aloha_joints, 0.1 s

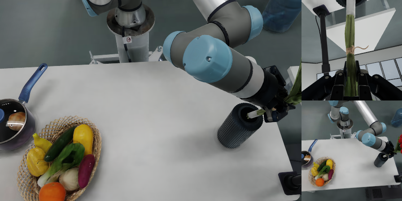R joints 144 -119 -73 -45 134 144, 418 655 346, -34 73 -59, -94 -29 18, 19. Camera 796 459 858, -43 -19 -88, -41 91 1
[2.511, -2.080, -1.282, -0.790, 2.346, 2.517, 0.21]

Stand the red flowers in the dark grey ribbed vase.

[2.507, -2.084, -1.397, -0.671, 2.349, 2.512, 0.00]
